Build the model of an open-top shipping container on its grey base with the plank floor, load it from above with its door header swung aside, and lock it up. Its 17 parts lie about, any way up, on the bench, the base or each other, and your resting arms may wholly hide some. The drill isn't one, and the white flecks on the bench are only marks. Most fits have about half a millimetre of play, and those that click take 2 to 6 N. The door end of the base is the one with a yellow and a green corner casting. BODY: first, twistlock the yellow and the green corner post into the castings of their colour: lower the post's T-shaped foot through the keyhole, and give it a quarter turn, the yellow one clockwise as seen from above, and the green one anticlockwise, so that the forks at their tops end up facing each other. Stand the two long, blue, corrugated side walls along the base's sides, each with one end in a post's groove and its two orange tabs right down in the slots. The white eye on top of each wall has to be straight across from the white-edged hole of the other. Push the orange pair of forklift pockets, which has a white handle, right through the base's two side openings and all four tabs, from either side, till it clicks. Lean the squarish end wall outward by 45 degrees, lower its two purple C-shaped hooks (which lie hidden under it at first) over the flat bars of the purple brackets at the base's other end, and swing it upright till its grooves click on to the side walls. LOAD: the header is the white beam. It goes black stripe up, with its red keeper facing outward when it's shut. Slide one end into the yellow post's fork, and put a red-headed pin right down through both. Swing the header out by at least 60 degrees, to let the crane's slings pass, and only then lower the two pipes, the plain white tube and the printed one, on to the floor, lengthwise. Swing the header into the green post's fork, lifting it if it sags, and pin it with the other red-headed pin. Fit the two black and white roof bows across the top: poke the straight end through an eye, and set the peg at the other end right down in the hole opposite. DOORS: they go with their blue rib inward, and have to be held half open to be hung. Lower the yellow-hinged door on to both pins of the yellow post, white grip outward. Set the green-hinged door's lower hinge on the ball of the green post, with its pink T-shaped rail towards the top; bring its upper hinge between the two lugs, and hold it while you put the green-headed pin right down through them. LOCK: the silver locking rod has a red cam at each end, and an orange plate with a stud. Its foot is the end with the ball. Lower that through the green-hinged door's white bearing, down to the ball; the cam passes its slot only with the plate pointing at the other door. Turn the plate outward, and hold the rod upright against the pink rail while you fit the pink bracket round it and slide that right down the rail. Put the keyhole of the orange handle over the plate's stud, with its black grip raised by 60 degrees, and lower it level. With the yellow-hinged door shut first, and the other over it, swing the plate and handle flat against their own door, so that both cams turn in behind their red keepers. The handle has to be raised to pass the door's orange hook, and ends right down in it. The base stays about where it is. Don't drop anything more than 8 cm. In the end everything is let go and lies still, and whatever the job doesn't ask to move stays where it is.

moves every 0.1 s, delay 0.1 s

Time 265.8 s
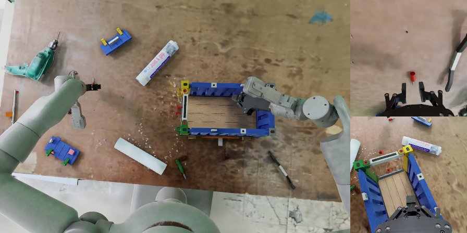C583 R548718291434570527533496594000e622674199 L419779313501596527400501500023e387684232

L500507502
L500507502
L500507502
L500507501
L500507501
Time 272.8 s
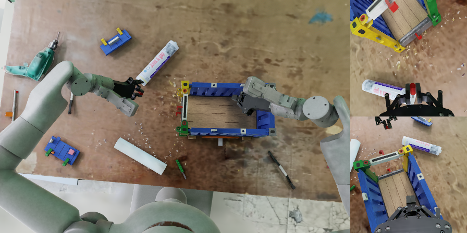C583 R548718291434570527533496594000e622674199 L477747300566575502460538417010e390682235

L531475497489493488490
L531475497489494488490
L531475497489494488490
L531477497488494488490
L531479497488495488490
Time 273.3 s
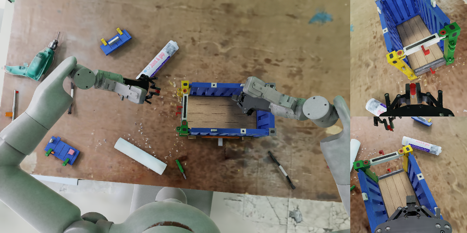C583 R548718291434570527533496594000e622674199 L493733298582557496477526406010e393683239

L529483498488495488490
L526487499489495489490
L517494499492497493490
L514497500493497494490
L515498502493496493490
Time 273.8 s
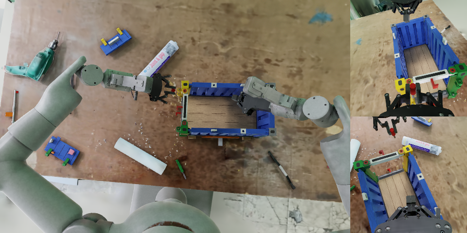C583 R548718291434570527533496594000e622674199 L504725298591541494488513402010e395685242

L514499501493497493490
L510500500495498495490
L508502502496497496490
L508503502496497496490
L508505501496497496490
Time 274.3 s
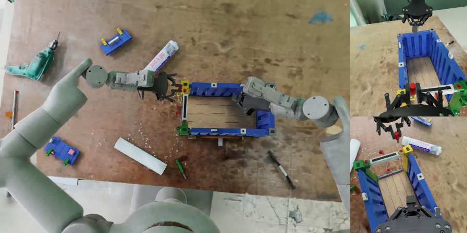C583 R548718291434570527533496594000e622674199 L510725299595532496494505400010e396687243

L507505501496497496490
L507505501496498496490
L507504501496498497490
L504503501497498498490
L501502500
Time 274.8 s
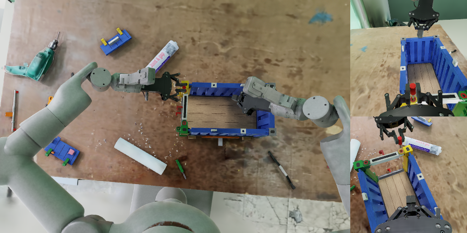C583 R548718291434570527533496594000e622674199 L513726300597526499499500400010e397689244

hold
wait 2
L487497505
L474491510500500501490
L473490512
L473488510
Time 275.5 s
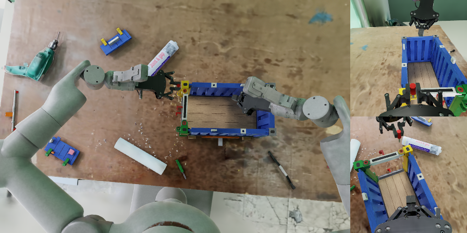C583 R548718291434570527533496594000e622674199 L505723302597526498498499400010e395689242

L469488509
L473488510501499501490
L473488508
L470486505
L472488507
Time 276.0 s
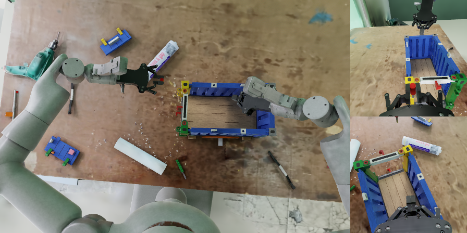C583 R548718291434570527533496594000e622674199 L491718305596527498498499400010e391688238

L473487505
L472487503
L473487504
L485493502
L488494501
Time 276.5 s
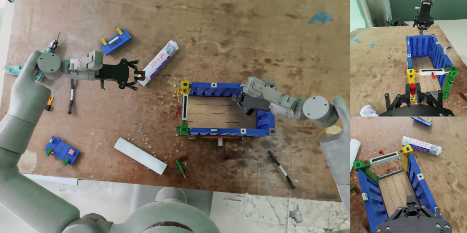C583 R548718291434570527533496594000e622674199 L479712307596527499499500400010e388687234

L487494499500500499490
L486493501
L489495501
L492495500
L493496500
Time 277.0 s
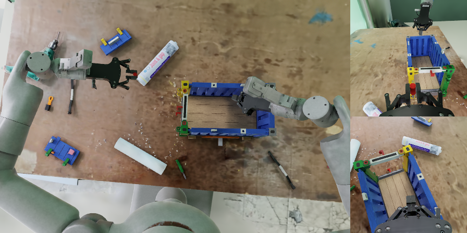C583 R548718291434570527533496594000e622674199 L474710306597526499499500400010e387687232

L493496500
L493496501
L493496500
L495497500
L497499500
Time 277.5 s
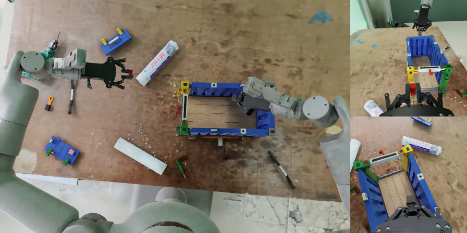C583 R548718291434570527533496594000e622673199 L471709306597526499499500400010e387686231

L499499500
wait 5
R493502500503495495530
R486504500507490490530
R481504498508487489525
R482505498507487489507
